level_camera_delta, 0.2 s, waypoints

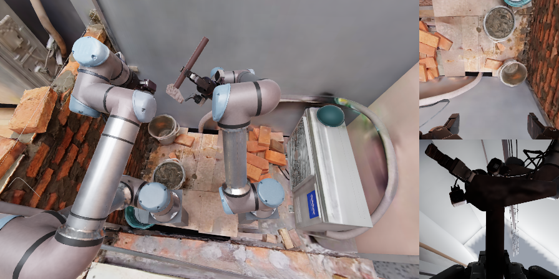R -103 524 589, -54 -81 -22, 61 -20 -76, 23. L -286 589 554, 8 90 42, -99 3 12, 88. Camera 1619, -2 88 48, 100 2 0

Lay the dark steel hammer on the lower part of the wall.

R499500500500501500477 L580450510496545490500
